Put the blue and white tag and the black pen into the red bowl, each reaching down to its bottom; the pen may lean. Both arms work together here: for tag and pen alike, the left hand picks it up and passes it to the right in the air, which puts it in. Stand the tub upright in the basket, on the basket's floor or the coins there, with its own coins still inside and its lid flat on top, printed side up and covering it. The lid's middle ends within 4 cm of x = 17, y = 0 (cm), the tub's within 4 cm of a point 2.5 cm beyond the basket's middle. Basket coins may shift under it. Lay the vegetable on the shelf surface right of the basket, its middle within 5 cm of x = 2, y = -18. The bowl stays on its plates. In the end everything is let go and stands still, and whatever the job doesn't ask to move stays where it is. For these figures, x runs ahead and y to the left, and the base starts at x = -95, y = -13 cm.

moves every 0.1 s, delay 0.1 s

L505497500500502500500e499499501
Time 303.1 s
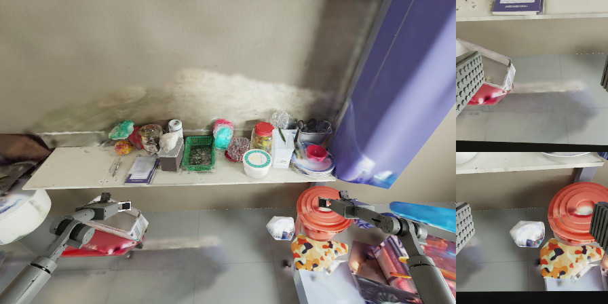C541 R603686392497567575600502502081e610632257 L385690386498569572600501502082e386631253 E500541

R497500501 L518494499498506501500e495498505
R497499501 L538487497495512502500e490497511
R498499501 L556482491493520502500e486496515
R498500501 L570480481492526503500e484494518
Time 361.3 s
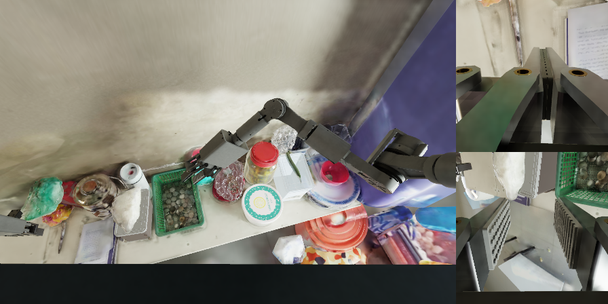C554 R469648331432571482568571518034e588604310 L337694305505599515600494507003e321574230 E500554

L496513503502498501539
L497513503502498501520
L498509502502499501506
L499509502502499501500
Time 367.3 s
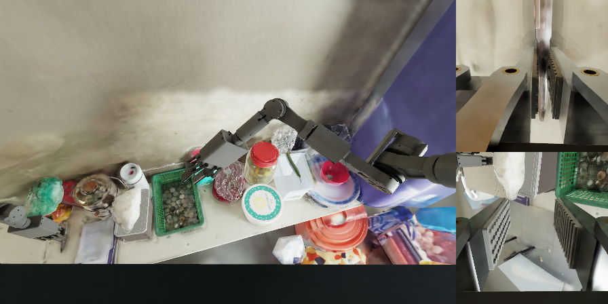C554 R469648331432571482568571518034e588604310 L332732310500600502598500519007e337601253 E500554

L499486500
L499490500
L499496500
hold
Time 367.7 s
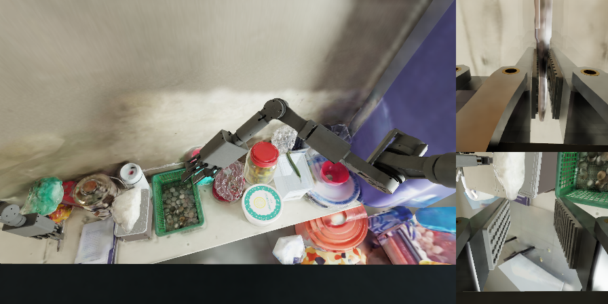C554 R469648331432571482568571518034e588604310 L331727310500600502598500519007e334598251 E500554

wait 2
L500497500e498498497
L499491499502501500494e494493492
L497482497503502500494e488486485
L495472493503504500494e484479480
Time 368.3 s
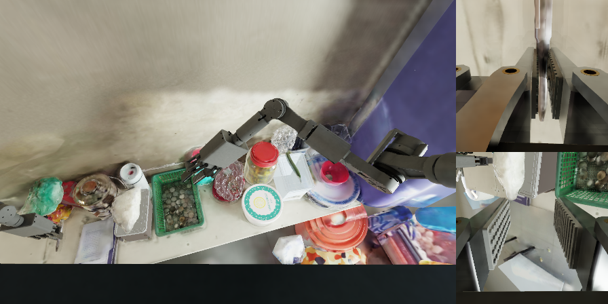C554 R469648331432571482568571518034e588604310 L331723309500600504598499517007e331594247 E500554

L496463493504505499494e481472476
L498456491504506500494e480466474
L502451490504507500494e480461474
L508447490504508499494e481456475
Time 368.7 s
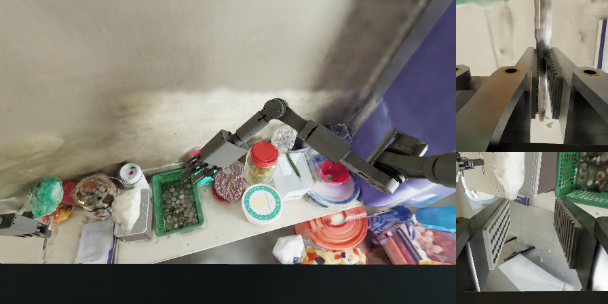C554 R469648331432571482568571518034e588604310 L331707307502599510600498509007e324583239 E500554

L514444489504510500494e483453477
L520444488504511499494e485452480
L525446487503510498494e488453484
L527450486502510499494e490456489
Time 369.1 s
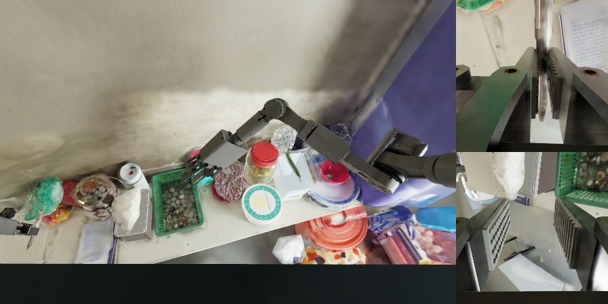C554 R469648331432571482568571518034e588604310 L339683303505599516600495494007e317564230 E500554

L528456486501509498494e493461493
L526464487500508498494e495468496
L520474490500506499494e497476498
L512485494500503499494e498486499
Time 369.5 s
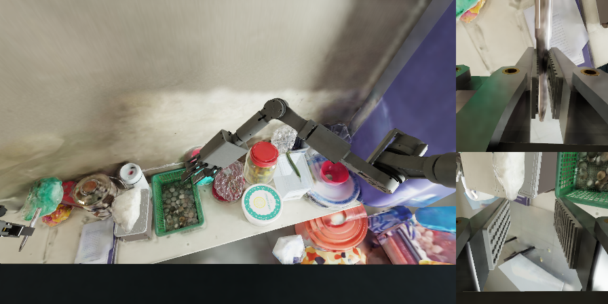C554 R469648331432571482568571518034e588604310 L352666298511598517598492481007e314549227 E500554

L504495497e499494499
hold
hold
hold
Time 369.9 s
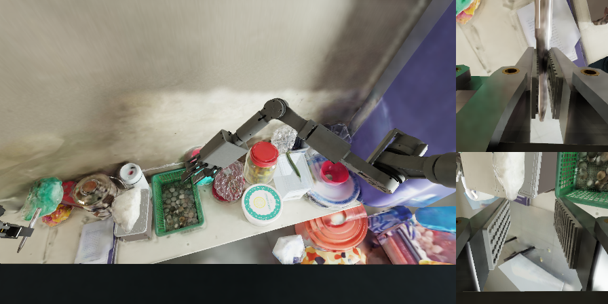C554 R469648331432571482568571518034e588604310 L353663297511598517598492479007e314547227 E500554

hold
L503501502501502500494e500502501
L514504508502505498494e500509505
L528508515503510495494e500518511
L541511523506515493494e500526516
L552511529508519492494e502532522
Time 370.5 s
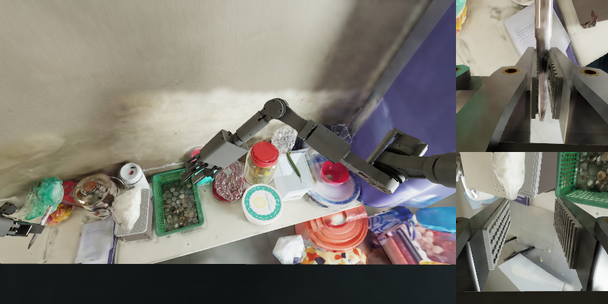C554 R469648331432571482568571518034e588604310 L361666301518597519594489468007e314551230 E500554

L562510533510523492494e503537530
L571508537512525492494e506539537
L578505537513528492494e509540544
L581500538515530492494e512537550
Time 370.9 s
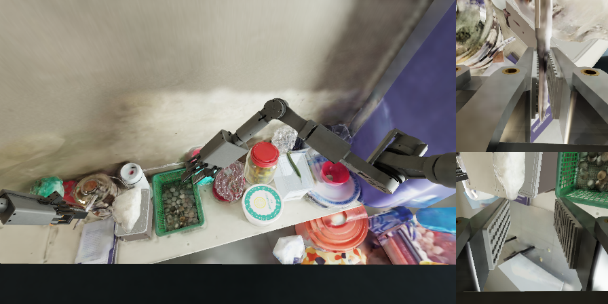C554 R469648331432571482568571518034e588604310 L393670316539589523570487430007e317568246 E500554

L581496536517530493494e515532553
L579492533518530494494e518527555
L575489529517529496494e520522556
L568487526517527497494e521515555
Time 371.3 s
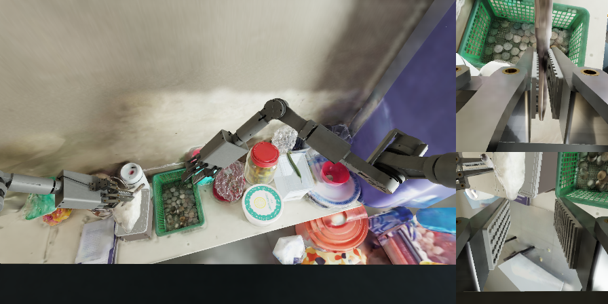C554 R470648331432571482568571518034e588604310 L427668330557579522531504405007e323580267 E500554

L562485522517525497494e521509551
L552486518516522498494e520505544
L541489512513518499494e517502536
L528492509509512500494e513500526
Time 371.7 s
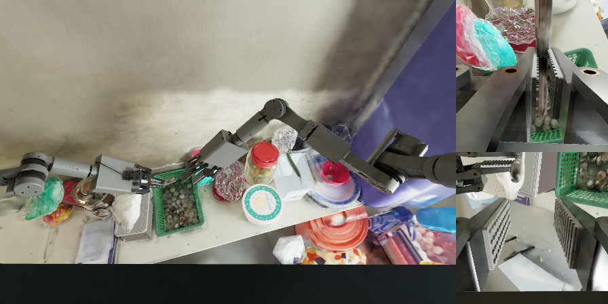C554 R470648331432571482568571518034e588604310 L447663336566572519502524403007e330583284 E500554

L516495505505507500494e508499516
L506497502502503500494e503499506
hold
hold
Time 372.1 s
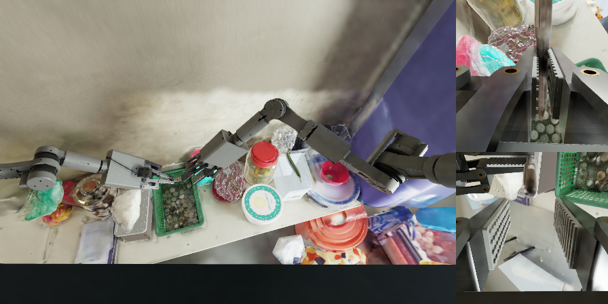C554 R470648331432571482568571518034e587604310 L453662338568571518493530405007e334583290 E500554

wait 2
R491506504e492499499
R476518509e476497498
R476521508e474496498
R488508502e488498499
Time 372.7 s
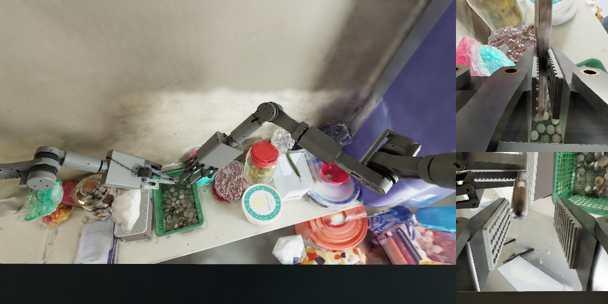C554 R464655334432571482569570518034e583604310 L453662338568571518493530405007e334583290 E500554

R497501500
hold
hold
hold
R500500500500500500466
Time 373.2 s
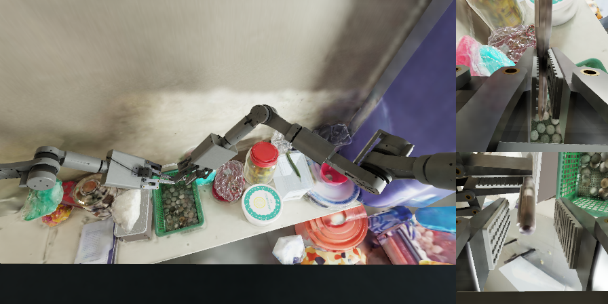C554 R462655334432571482569570517034e580604310 L453662338568571518493530405007e334583290 E500554

R500500500500500500466
R500499500500500500477
R500499500500500500490
R500500500500500500490
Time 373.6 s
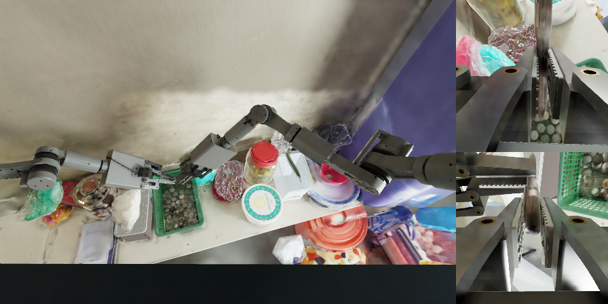C554 R462654334432571482568571517011e580604310 L453662338568571518493530405007e334584290 E500554

R500500500500500500490
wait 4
L500500500500500500540
L500500500500500500540
L500500500500500500540
L500500500500500500540
L500500500500500500534
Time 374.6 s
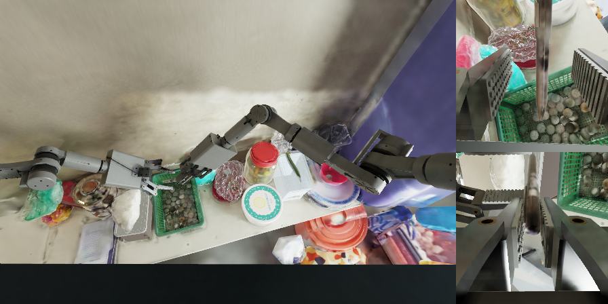C554 R462654334432571482568571517011e580604310 L453662338568571518493530405052e334584290 E500554

L500500500500500500524
L500499500500500500510
hold
hold
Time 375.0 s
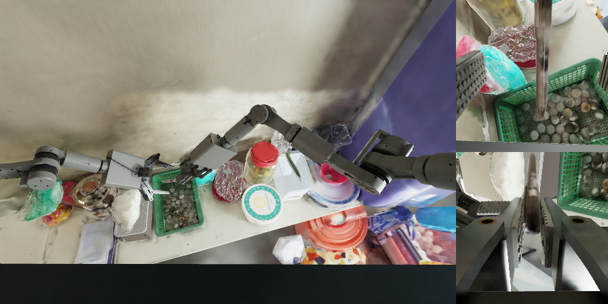C554 R462654334432571482568571517011e580604310 L453662338568571518493530405079e334584290 E500554

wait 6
R509500505499502500490e507502499
R534501518498505499490e524507498
R567502532497509497490e545510496
R599504540496513495490e564512492
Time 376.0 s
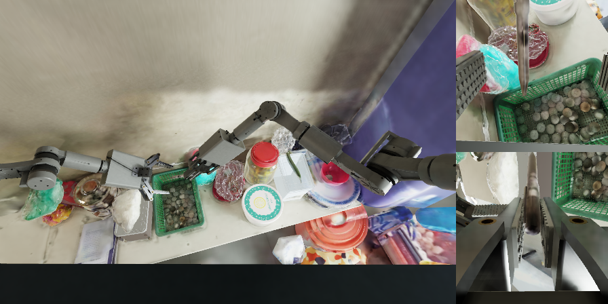C554 R476654341432572485571570512011e592605308 L453662338568571518493530405079e334584290 E500554

R626505540498515491490e578509486
R644504532500515487490e587503480
R654501518502514484490e589494475
R650495503503512481490e585487471
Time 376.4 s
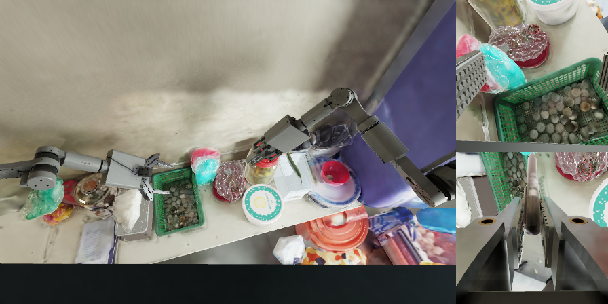C554 R527655354441581496581559496011e619607302 L453662338568571518493530405079e334584291 E500554

R638491491503509478490e575479472
R614488485504506480490e560476475
R585488485503504484490e545478480
R550492490501502489490e525485490
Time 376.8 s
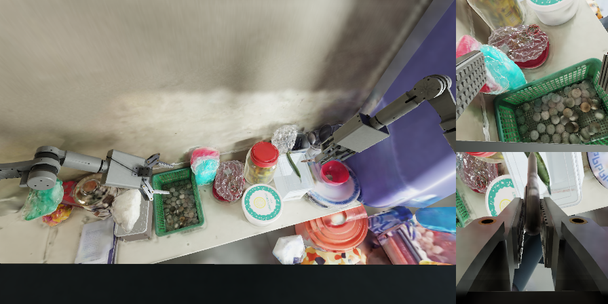C554 R586650348470595506594530487011e649600291 L453662338568571517493530405079e334584291 E500554

R519497496501501496490e509494496
R503499500
hold
hold
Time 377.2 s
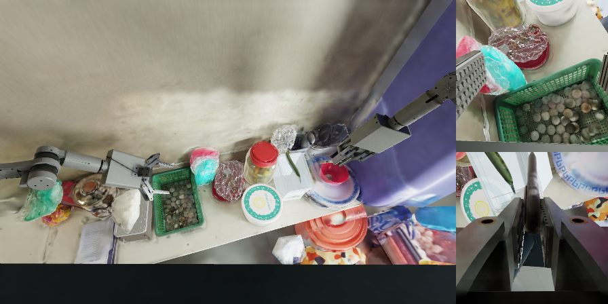C554 R590649348474596508595527487011e654597289 L453662338568571518493530405079e334584291 E500554

hold
R504507506500501498490e498501501
R516526521501505495490e493506500
R532548533502509491490e488512497
R546565531501509487490e484515495
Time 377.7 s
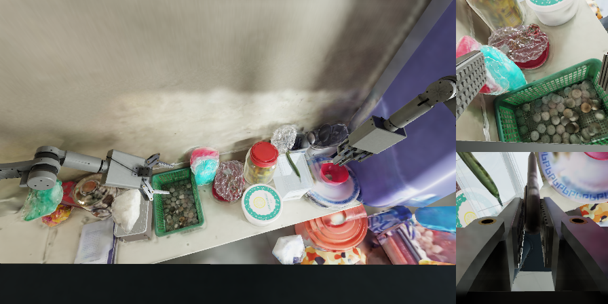C554 R596657354480597510596522482011e652599289 L453662338568571518493530405079e334583291 E500554

R552569520499507485490e483515495
R548560508498504485490e485513496
R530538500498501490490e490508498
R511514499499501497490e496503499
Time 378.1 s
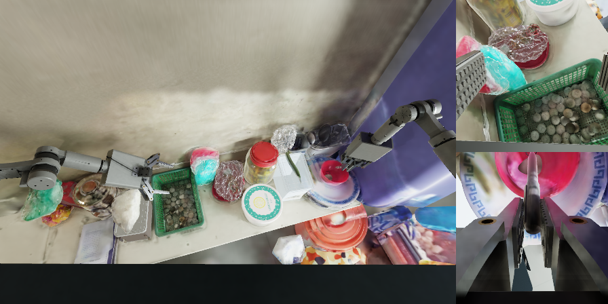C554 R617683361502599510596501473011e646604287 L453662338568571518493530405079e334584291 E500554

R501502499
hold
hold
hold
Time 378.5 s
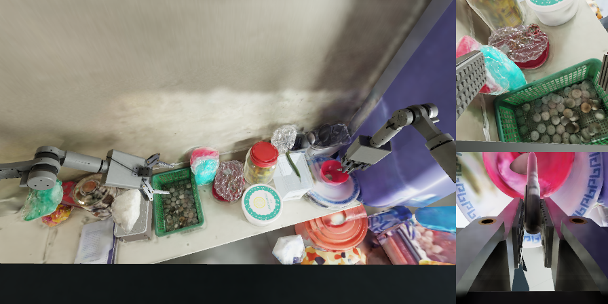C554 R618685361503599510596500473011e645606286 L453662338568571518493530405079e334584290 E500554

hold
R501506502501500499490e498502499
R502521505504500499490e495507492
R504536506507500499490e492512484
R505543503507500498490e490515480
R504539499506500498490e490513482
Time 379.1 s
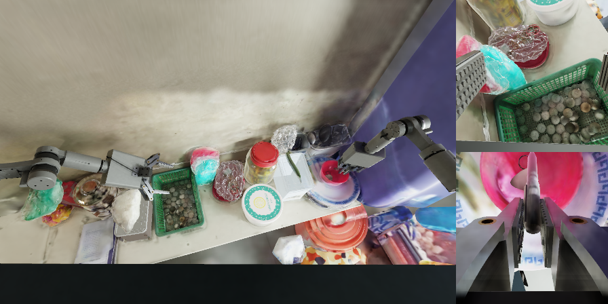C554 R619695365505598519596500473011e643609282 L453662338568571518493530405079e334583291 E500554

R502525498504500499490e494508488
R500510498e497503495
R500501498
hold
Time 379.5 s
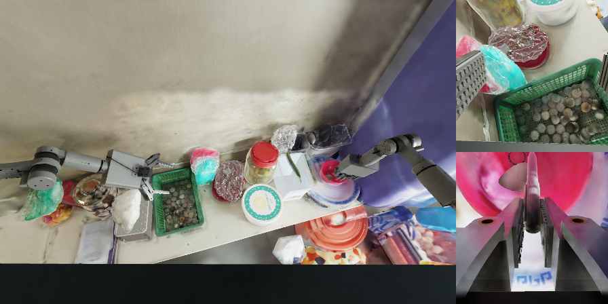C554 R621705364506597523596500473011e641612277 L453662338568571518493530405079e334583291 E500554

hold
hold
hold
R500500500500500499540
R500500500500500500540
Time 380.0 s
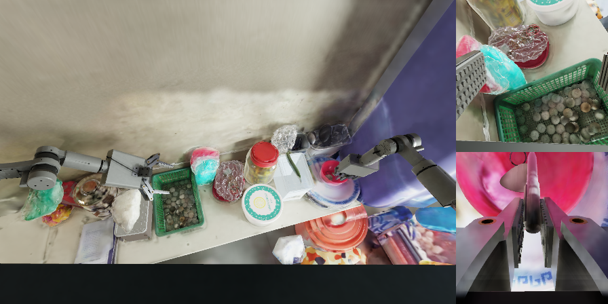C554 R621705364507597523596500473013e641612277 L453662338568571518493530405079e334583291 E500554

R500499501500500500540
R501500500500500499540
R499500500500500500531
R500500500500500500521
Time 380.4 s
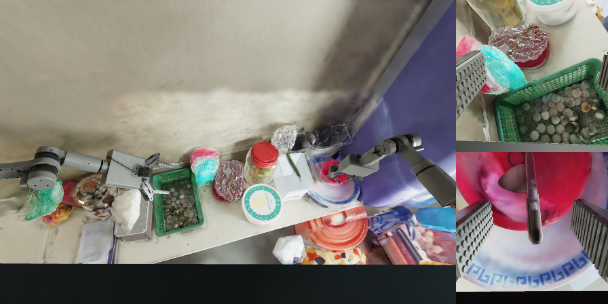C554 R621705364507597523596500473066e641612277 L453662338568571518493530405079e334583291 E500554

R500500500500500500508
R500500500
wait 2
R500497499
R500494498
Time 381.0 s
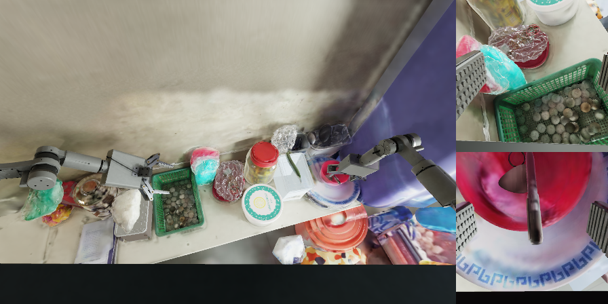C554 R621705364507597523596499473078e641612277 L453662338568571518493530405079e334583291 E500554

R500489498
R499487498
R500487499
R500487499
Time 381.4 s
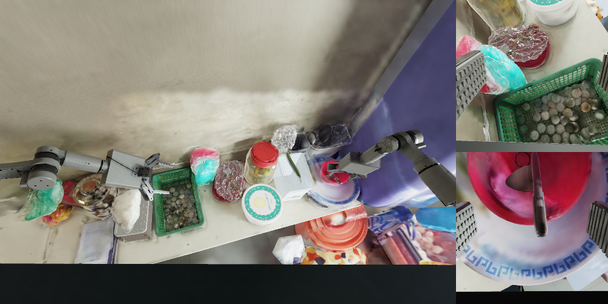C554 R619700363507597524596500473078e642611277 L453662338568571518493530405079e334583291 E500554

R500487499
R500486498
R500489499
R500489499
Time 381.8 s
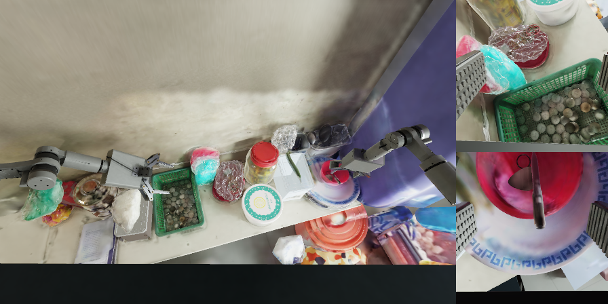C554 R619695363507597524596500473078e644610277 L453662338568571518493530405079e334583291 E500554

R500487498
R500486499
R500490499
R500495500
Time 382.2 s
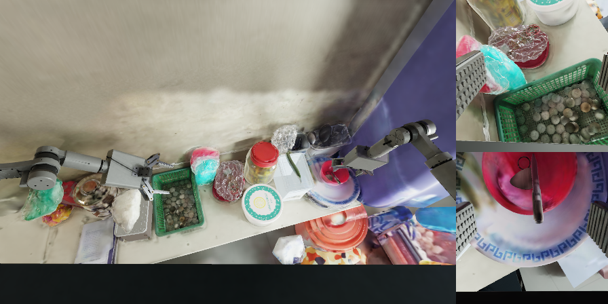C554 R619689362507597524596500473078e646609277 L453662338568571518493530405079e334583291 E500554

hold
hold
hold
R500502498500499499500e499500500
R499509492498496497500e497502498
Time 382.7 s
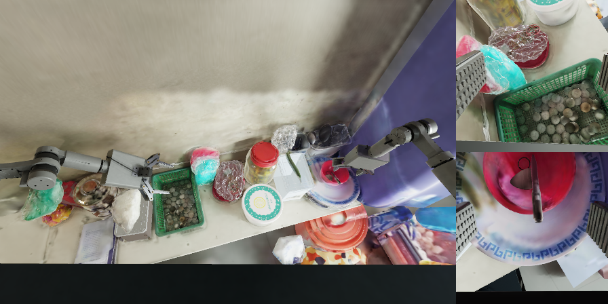C554 R619689362507597524596500474078e646609277 L453662338568571518493530405079e334583291 E500554

R498517484497493494500e494505497
R497523477496490491500e491507494
R496527471494487489500e489509493
R494529468494484487500e487510491
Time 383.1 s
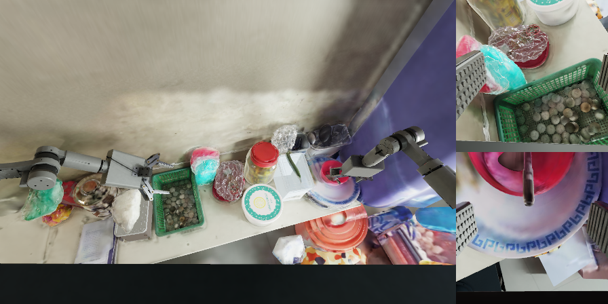C554 R619698353517597520598485489078e643612274 L453662338568571518493530405079e334583291 E500554

R491529466495480485500e485511489
R487526465495478485500e484511488
R483523467495476485500e482511488
R479518471496473485500e481511487
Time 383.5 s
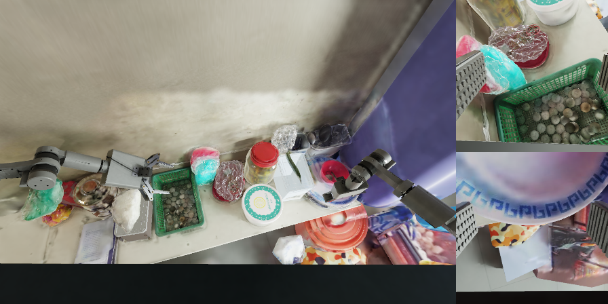C554 R616708340532593520592465518078e637616271 L453662338568571518493530405079e334584291 E500554

R474513475498472486500e481510486
R468508478499472486500e481509487
R463502482500472487500e480509488
R458497488502472489500e481508488
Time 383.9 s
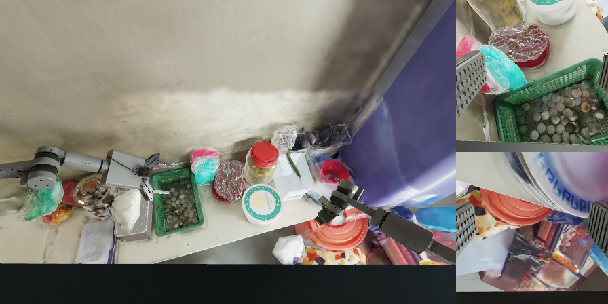C554 R605713331541585534566447553078e629620265 L453662338568571518493530405079e334583291 E500554

R456493491504474491500e482507488
R455490492505476492500e483506490
R456488493505479493500e485505492
R459487494505482495500e486504493
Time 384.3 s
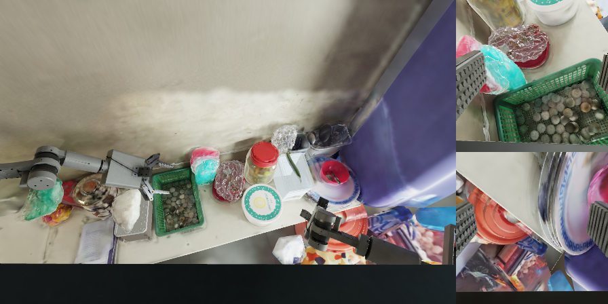C554 R586710328536576554533435568078e622623261 L453662338568571518493530405079e334583291 E500554

R466488495504486496500e490503494
R474490497503489497500e492502496
R484494498502494499500e496501498
R495498499e499500499
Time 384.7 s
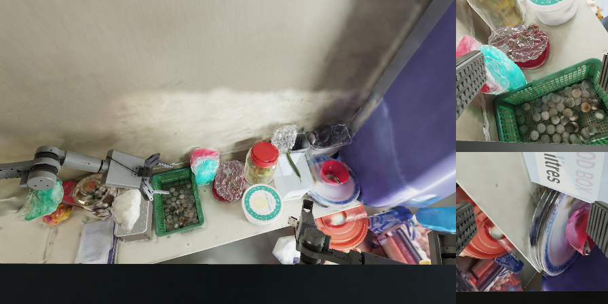C554 R573705326529571565516430570078e617624258 L453662338568571518493530405079e334583291 E500554

hold
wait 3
R492498508503490497500e505498503
R471496520510468491500e514495509
R453496517514453487500e520492514
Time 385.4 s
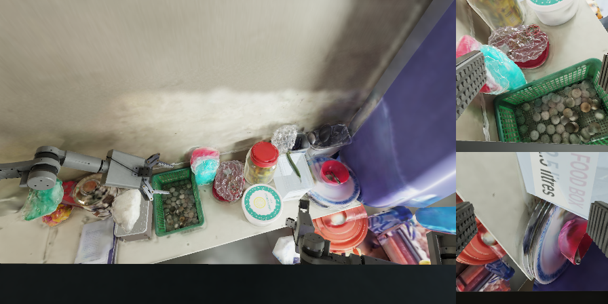C554 R568704328521567572503426568078e618624259 L453662338568571518493530405079e334583291 E500554

R462500503510462489500e517493512
R486501498504485495500e507497506
hold
hold
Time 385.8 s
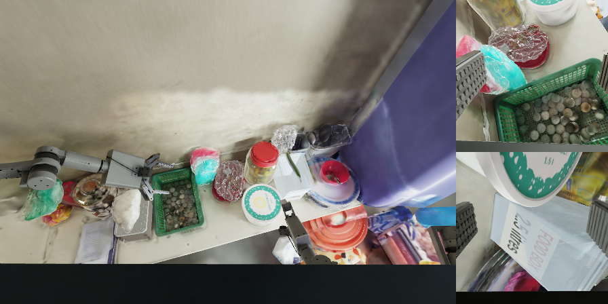C554 R556704330495557582468421552078e624622262 L453662338568571518493530405079e334584291 E500554

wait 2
L501502500e501501500
L503506499498498500500e504504501
L507511498496497500500e507506504
L510517497495497501500e511509508
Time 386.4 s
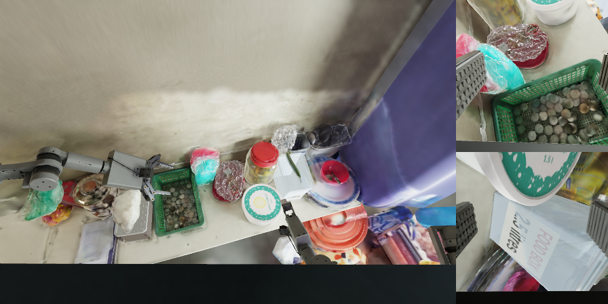C554 R556704330495557582468421552078e624622262 L454664338568572517495527404079e336585292 E500554

L513522496494496502500e515511510
L516525495493495502500e519513512
L519529493492495502500e522514513
L521532492492495503500e526515514
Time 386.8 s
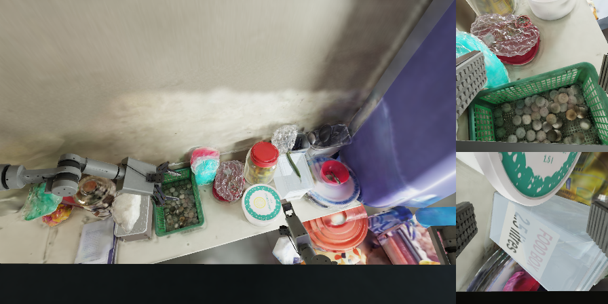C554 R556704330495557582468421552078e624622262 L460674336565575515502518402079e342590295 E500554

L524533491493495503500e529515515
L526533490493494504500e532515516
L527534489493494505500e536515516
L529532490495495504500e537513516
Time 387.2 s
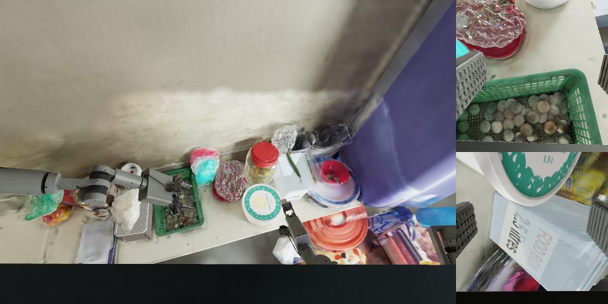C554 R556704330495557582468421552078e624622262 L469689333559580512511507401079e355596302 E500554

L529532489495495504500e539512515
L529529491497495504500e541510514
L529526493499495504500e542508513
L529524493499495504500e543507511
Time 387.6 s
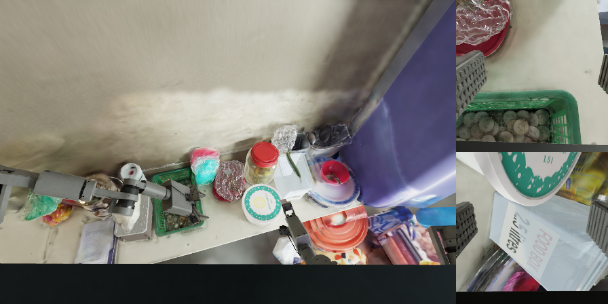C554 R556704330495557582468421552078e624622262 L483704329552585512521501402079e374602308 E500554

L530520495501496504500e543505510
L531516496502497503500e542503508
L529513497503497501500e539502506
L527510499504497501500e536500505
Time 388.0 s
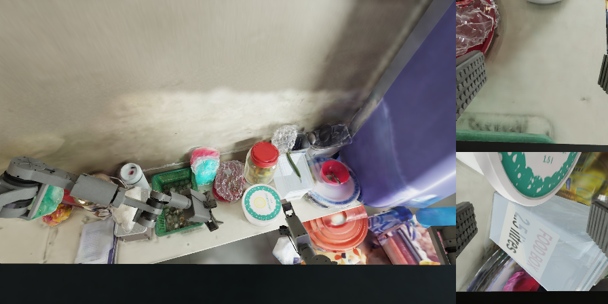C554 R556704330495557582468421552078e624622262 L493711327547586517527504404079e389604312 E500554

L526508500504498501500e535499503
L526504501504499500500e531499502
L522502501503499499500e526498501
L519501501503499499500e522498501
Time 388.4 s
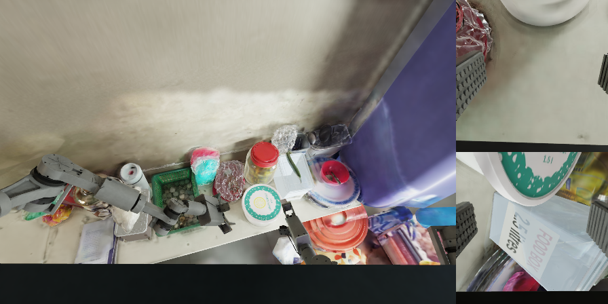C554 R556704330495557582468421552078e624622262 L505714328546585524532509406079e404604313 E500554

L516500501503499499500e518498500
L512499501e513498500
L507499501e508499500
L503499500e503499500
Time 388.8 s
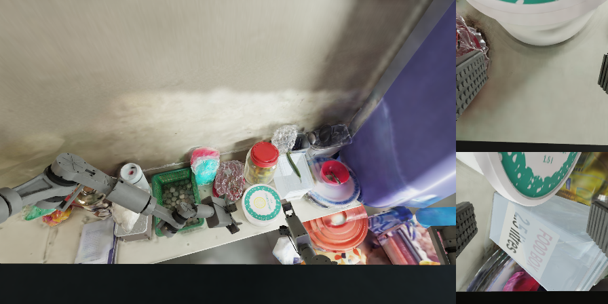C554 R556704330495557582468421552078e624622262 L510714329547584527533512406079e410603313 E500554

hold
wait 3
R500502504 L504504501
R500504508 L507509503
R500503507 L505507503
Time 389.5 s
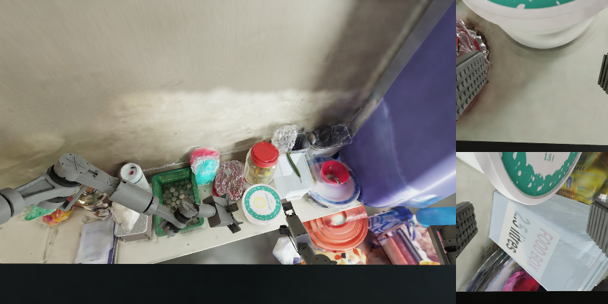C554 R557705331496556583467421552078e624622263 L511715330547584527532512406079e412603312 E500554

R500503507 L506507502
R500504509 L508510503
R500503507 L506507502
R500503507 L505507503
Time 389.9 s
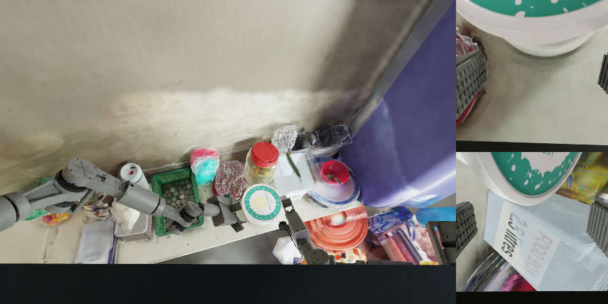C554 R557706335496556583467421552078e623622265 L514719331547584527532512406079e416605310 E500554

R500505509 L507510503
R500503507 L506507502
R500504507 L506505502
R499506509 L507505503
